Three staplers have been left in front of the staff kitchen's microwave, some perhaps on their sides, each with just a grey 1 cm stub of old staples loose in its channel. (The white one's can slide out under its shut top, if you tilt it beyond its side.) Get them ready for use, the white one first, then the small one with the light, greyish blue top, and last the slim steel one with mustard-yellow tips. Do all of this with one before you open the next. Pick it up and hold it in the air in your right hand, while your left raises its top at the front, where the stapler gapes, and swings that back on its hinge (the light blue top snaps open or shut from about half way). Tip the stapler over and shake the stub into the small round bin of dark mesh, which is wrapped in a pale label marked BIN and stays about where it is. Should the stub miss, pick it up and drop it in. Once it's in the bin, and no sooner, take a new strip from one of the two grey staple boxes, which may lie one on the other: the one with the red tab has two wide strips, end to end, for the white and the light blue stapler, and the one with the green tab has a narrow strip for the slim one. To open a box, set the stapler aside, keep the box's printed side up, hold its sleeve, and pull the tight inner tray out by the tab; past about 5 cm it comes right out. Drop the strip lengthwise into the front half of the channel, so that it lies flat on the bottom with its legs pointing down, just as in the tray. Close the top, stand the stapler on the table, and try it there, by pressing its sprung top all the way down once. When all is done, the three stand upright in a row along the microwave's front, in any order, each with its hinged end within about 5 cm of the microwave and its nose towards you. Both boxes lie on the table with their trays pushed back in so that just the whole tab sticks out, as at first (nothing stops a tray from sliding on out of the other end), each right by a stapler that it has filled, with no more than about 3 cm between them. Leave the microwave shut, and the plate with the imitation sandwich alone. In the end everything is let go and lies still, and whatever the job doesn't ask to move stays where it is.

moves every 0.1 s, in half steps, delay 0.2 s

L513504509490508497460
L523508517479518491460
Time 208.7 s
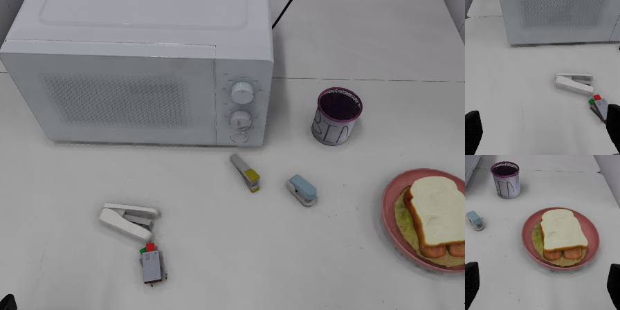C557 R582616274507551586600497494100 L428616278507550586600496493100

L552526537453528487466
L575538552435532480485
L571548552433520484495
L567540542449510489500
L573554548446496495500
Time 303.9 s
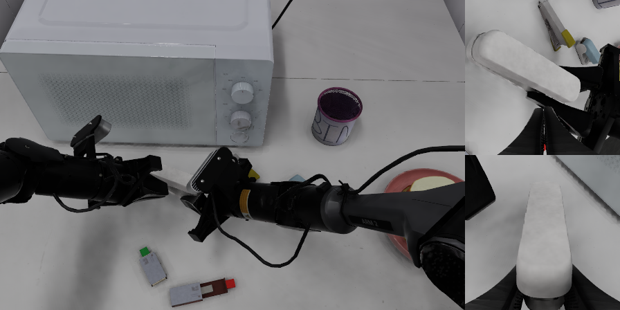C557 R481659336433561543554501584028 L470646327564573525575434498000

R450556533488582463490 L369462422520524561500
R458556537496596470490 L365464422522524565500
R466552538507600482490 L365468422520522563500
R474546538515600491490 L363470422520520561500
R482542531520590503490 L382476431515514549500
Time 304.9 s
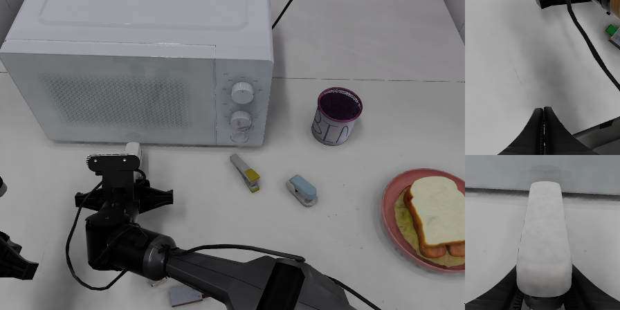C557 R455671346494564577600506503028 L425639300512595530594499465000

R526532502505510488490 L500484500
R526526502505508488490 L500484500
R526518502505506488490 L500486502
R524514501505506488490 L500490504
R524514501503504486490 L500492504
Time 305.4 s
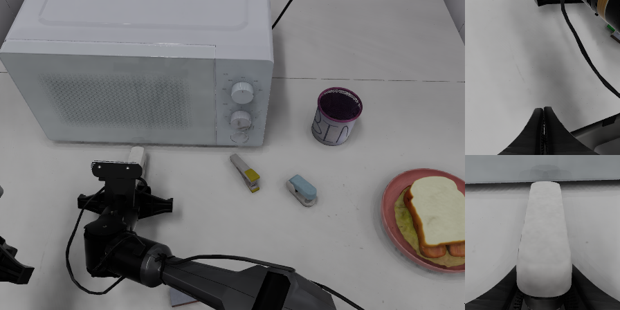C557 R455675347497562578600508498028 L425639299511595530594500465000

R524514501503504488490 L500494504
R522514501503504488490 L502496502
R520512501501506490490 L502498502
R518510501502506492516
R512510501500504494516
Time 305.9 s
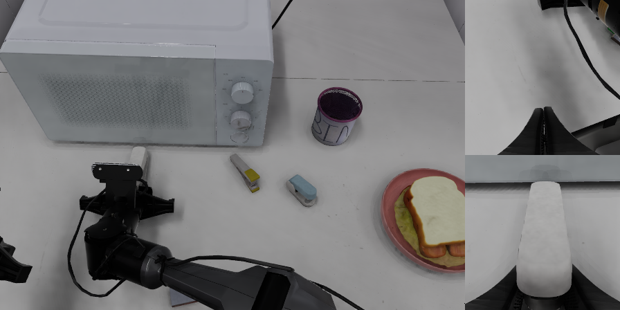C557 R456676347498561579600505498028 L424638299511594531594501465000

R506508500500500496510
R500504500
hold
hold
hold
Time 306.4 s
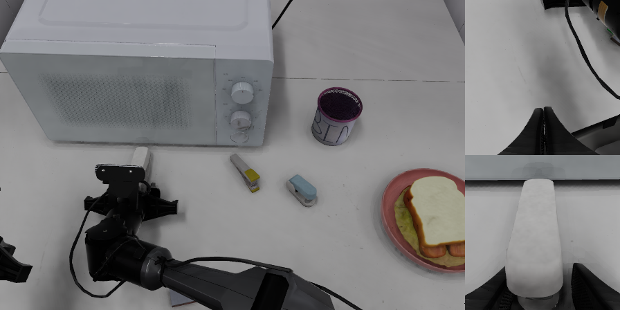C557 R458677347502561580600502496043 L425638299511594532594501465000

hold
hold
hold
R498494498498500502516
R496484496498498502516
R496458496494494500508
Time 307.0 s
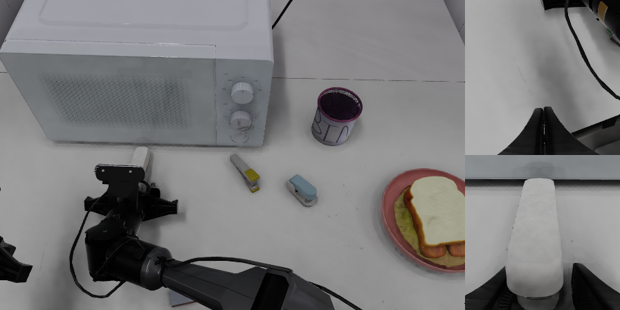C557 R458677347502561580600502496047 L425638299511594532594500465000

R496432496490490501500
R496414502486486501500
R500410508482482501500
R503432512476476499500
R503452512472470498500
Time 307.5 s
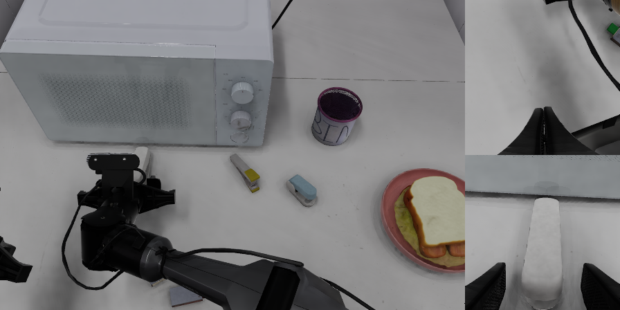C557 R457665346497565576600500503058 L425638299511594532594500465000

R500472508476474499500
R496480504482480503500
R494482502490490505500
R492482502496496506500
R492484502498498506460
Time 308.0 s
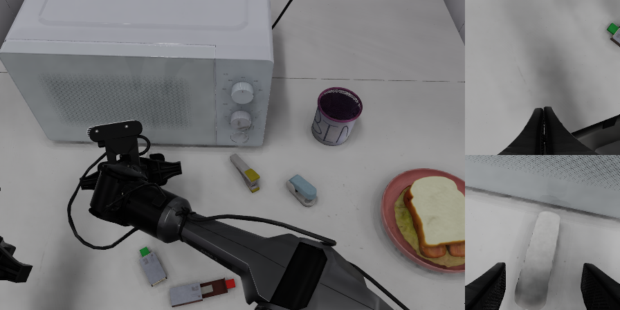C557 R459661348490577563598499518058 L425638299511594532594500465000

R496490502498500504460
R498502504500500504460
R498514504500500504475
R498524502500500502492
R498526504
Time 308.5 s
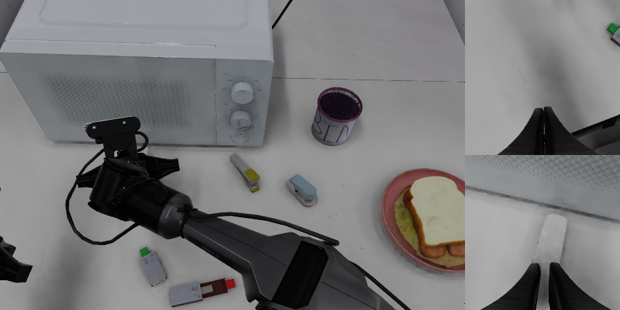C557 R458660348487577563598500519004 L425638299511594532594500465000

R500528502
R500536500
R502536500
R502536498
R504534498
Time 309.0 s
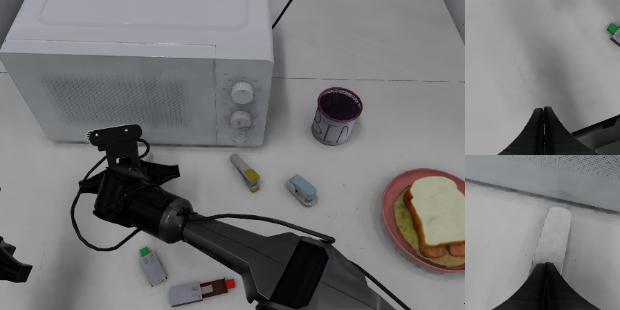C557 R457664348486576563598502520000 L425638299511594532594500465000

R506532496
R506530498
R506530496
R508528496
R508528496
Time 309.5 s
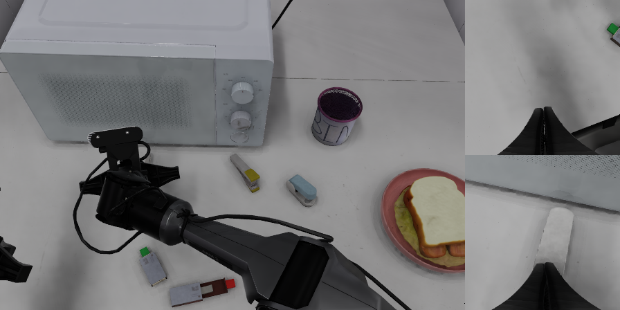C557 R457665348485575564598502520000 L425638299511594532594500465000

R508528496
R506522498
R506518498
R506516498
R504516498
R504514498
R504514498
R504506498
R504500498
R504484498
R504468500
R504452500
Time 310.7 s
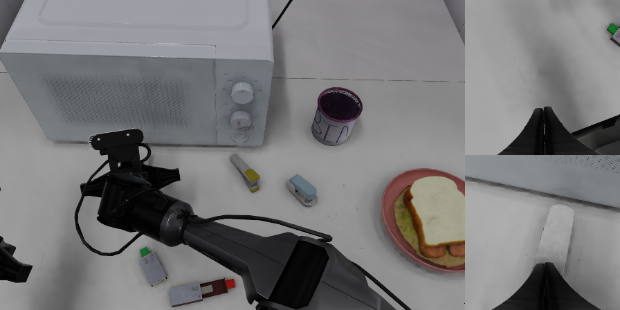C557 R457666348485575564598502520000 L425638299511594532594500465000

R504438500
R500440500
R500448500
R506444502500502504500
R512440501
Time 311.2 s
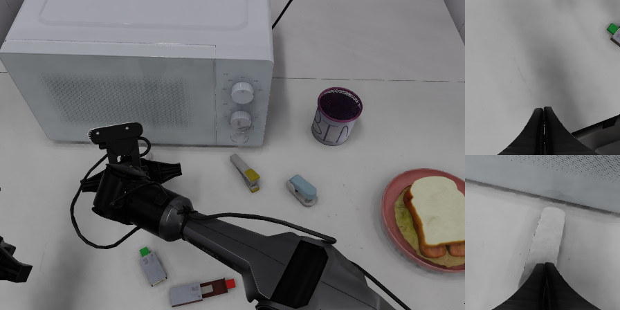C557 R459663348490578562598498519000 L425638299511594532594500465000

R550424493498502498500
R580408489496502494500
R607406488496496492500
R623414487498488492500
R629434484500474496540
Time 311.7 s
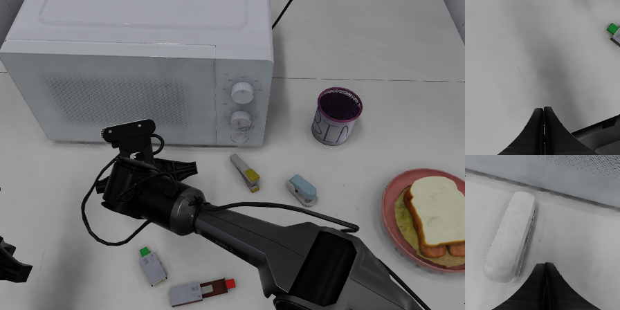C557 R470658344497582558598491518000 L425638299511594532594500465000

R629446482504462502540
R627458484509456512535
R623462485515452517516
R620472489521454523505
R618478491526456527500
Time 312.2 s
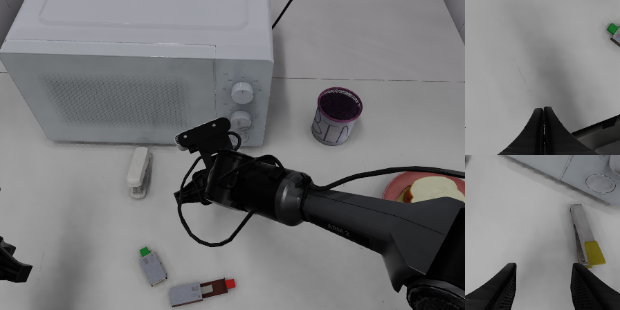C557 R505655337490585552591488539046 L425638299511594532594500465000

R614490493528464528500
R612498495532470528500
R602516502530480528500
R595528510530484526500
R569532520526492525500
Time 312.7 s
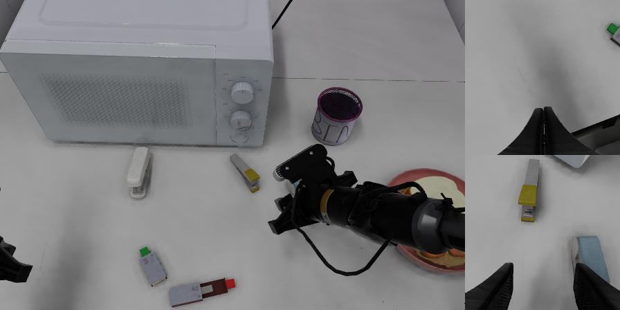C557 R531662333469578554583496555047 L425638299511594532594500465000

R547538523519494521500
R519512523517494513500
R503488524515496509500
R493472520514496505500
R491472521512496503500
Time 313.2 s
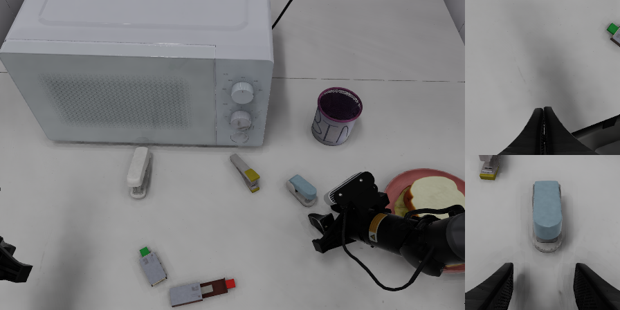C557 R545674332458570557582502557047 L425638299511594532594500465000

R493472518512498503500
R493474518512498503500
R495476518510498503500
R497480514508500502500
R499484512
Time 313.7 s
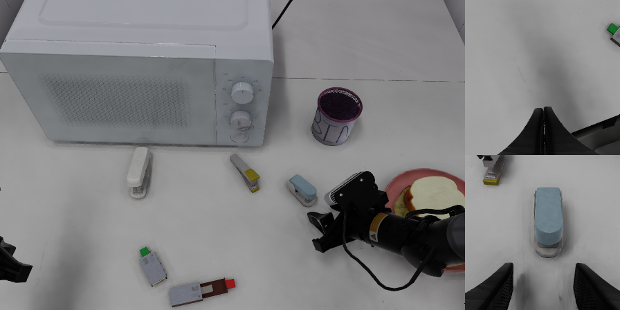C557 R545672333456568559581502559047 L425638299511594532594500465000

R499488510
R498492506
R498496504
hold
hold
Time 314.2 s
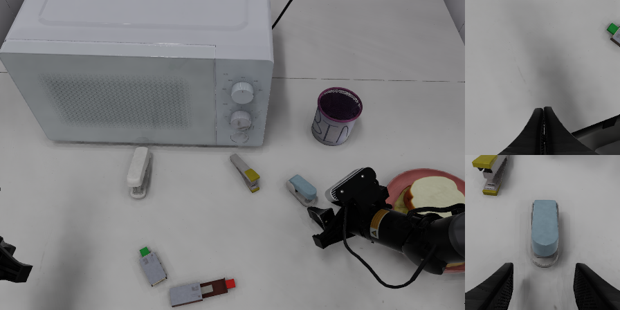C557 R545670335456566560581500559047 L425638299511594532594500465000

hold
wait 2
R496506504
R494510508
R487520517500498500500
R481532519498496500500
